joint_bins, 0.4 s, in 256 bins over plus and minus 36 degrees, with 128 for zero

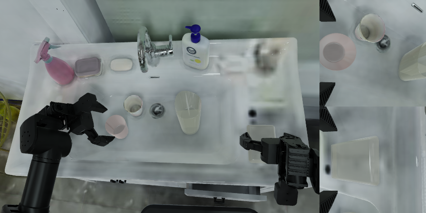R joints -12 -63 30 -135 62 -33 79, 373 -203 14, 51 0 -86, 0 100 1, 108. L joints -4 45 0 -103 -18 32 -85, 419 323 -44, 16 -43 -89, -93 -36 1, 108. Camera 153 5 866, 35 14 -93, 5 -99 -14

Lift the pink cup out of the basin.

128 128 128 128 128 128 128 255 123 120 120 142 127 119 135 254
